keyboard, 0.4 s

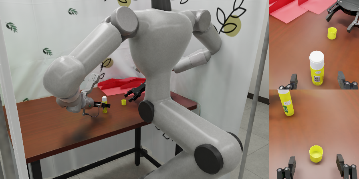R -30 536 1339, -81 50 -30, -36 -2 93, 70. L -168 520 1194, 33 41 85, 93 1 -36, 70. Camera 577, 0 34 94, 100 -1 0

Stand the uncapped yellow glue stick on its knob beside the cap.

R> d22 r31 w8 L> a9 r29 s22
